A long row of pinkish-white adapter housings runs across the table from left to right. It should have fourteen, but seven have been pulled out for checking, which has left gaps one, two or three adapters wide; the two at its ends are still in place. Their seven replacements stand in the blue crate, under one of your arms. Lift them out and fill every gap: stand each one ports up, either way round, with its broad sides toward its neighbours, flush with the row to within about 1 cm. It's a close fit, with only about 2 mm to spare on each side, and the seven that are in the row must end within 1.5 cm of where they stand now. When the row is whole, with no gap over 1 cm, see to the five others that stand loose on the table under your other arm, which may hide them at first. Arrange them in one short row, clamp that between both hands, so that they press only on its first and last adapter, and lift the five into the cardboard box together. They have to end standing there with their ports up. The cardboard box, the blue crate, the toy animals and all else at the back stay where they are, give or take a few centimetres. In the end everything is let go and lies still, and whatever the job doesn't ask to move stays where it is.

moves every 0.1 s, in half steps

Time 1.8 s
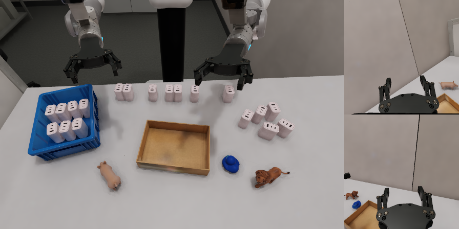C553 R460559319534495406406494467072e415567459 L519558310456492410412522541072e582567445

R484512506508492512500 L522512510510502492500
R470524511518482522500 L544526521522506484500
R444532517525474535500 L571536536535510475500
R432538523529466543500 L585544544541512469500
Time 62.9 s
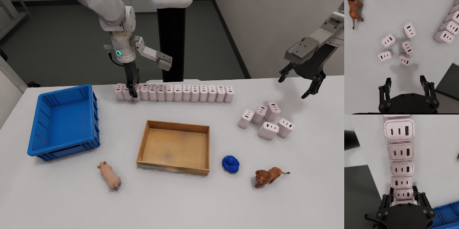C553 R464620369501600500493500400050e403514402 L588597346485598491449500586072e615523428

R500500500500500500512
hold
hold
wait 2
R500472500 L486504496500516500485
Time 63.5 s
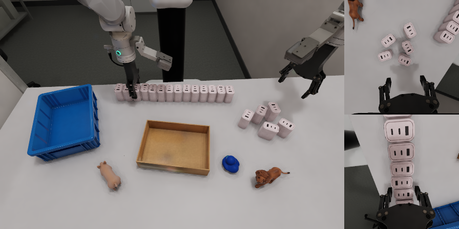C553 R464619369500600500493500400057e402513403 L587598346485598491451500587070e614523427

R500442500 L472508491500532500485
R496412494496498488500 L454512487500548500490
R494396496492496478500 L446514483500558500500e477484456
R480418496489492460500 L438516481500564500500e471480447
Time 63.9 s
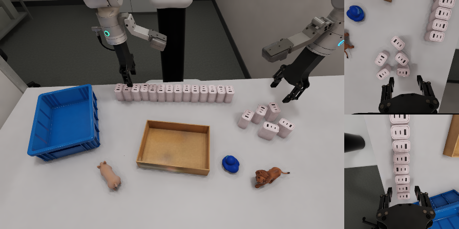C553 R463603369513599498497498400057e393506409 L577600343482598497486500599058e610522421

R476446497487488444500 L444512479500566498500
R466472501489494454500 L440514481500568498500
R474482503493496466500 L438516479500566500500
R490492502496498482500 L438520481500564500500e447486445
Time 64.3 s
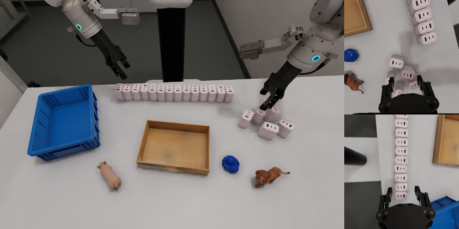C553 R459597369542591493501492400057e379505425 L565604340483598506535500594058e602522411

R492498498 L444522479500562498500e443484445
L466538485500542498500
L482552490500520498500
L498538500502506498500
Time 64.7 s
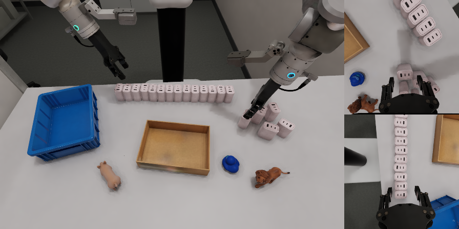C553 R458597369542590493501491400057e379505426 L558611337486599510558500581058e593521404

L498516504e494496494
Le500490498
L504498498
hold
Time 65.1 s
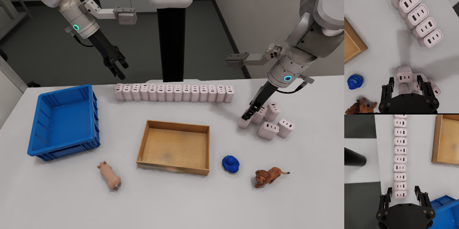C553 R459597369543590492501491400057e379505426 L558612337486598511558500581058e592521403

hold
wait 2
L502502498494500492500
L504504498488500484500
L500504500486502482500
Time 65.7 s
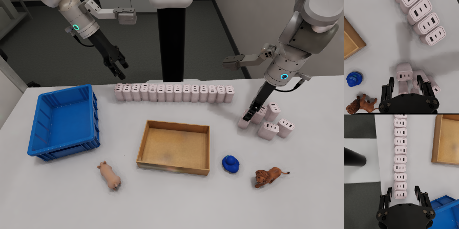C553 R459597369543590492501491400057e379505426 L559613337494600505558500582058e593520403

L498502500486502482500e508474498
L498518502492502490500e498480494
L500532502
L502538504
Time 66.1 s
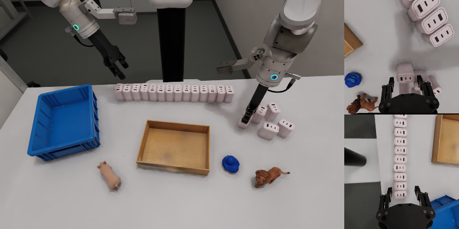C553 R459597369543590492501491400057e379505426 L559617336500600500558500581058e593518402

L500536504
L500522502500500500473
L500508504500500500473e498494496
L500502502500500500483e500490498
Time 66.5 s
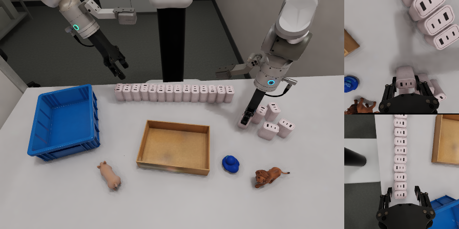C553 R459597369543590492501491400057e379505426 L559620336500600500558500581043e592519402

L500502502500502500489
L498502502500500500489
L498502502500500500489
L498472502
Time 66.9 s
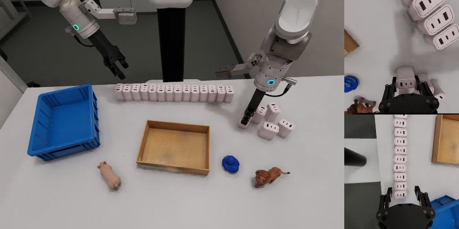C553 R459597369543590492501491400057e379505426 L559619337500600500559500581043e592518402

L500442502
L496410496498498500490
L492396498498494500490
L464430511498470502490e508452498
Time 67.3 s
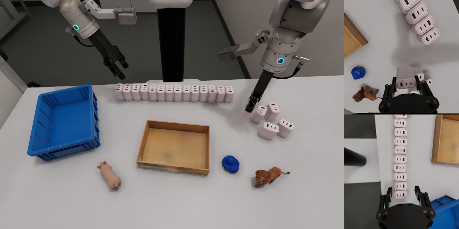C553 R459597369543590492501491400057e379505426 L557604338500600500553500585043e596512403

L441470527498448502490e494468492
L437496539500446498490
L433500539500444498490
L453534527500466500490
